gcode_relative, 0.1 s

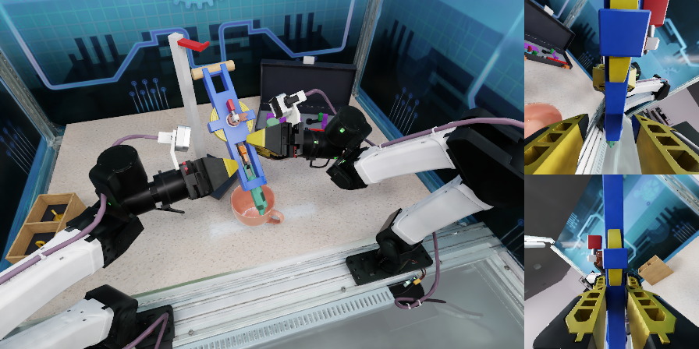R 192 -17 311, 6 96 26, 66 16 -73, 22. L 158 34 284, 20 -98 -2, -65 -15 74, 55. Camera -225 73 694, 64 -17 -75, -26 -96 0

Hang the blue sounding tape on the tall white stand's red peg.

T1 G91 G1 X0.0 Y0.0 Z0.0 A0.0 B0.0 C0.0 S0.0
T2 G91 G1 X0.7 Y-2.9 Z0.2 A0.0 B0.0 C0.0 S56.0
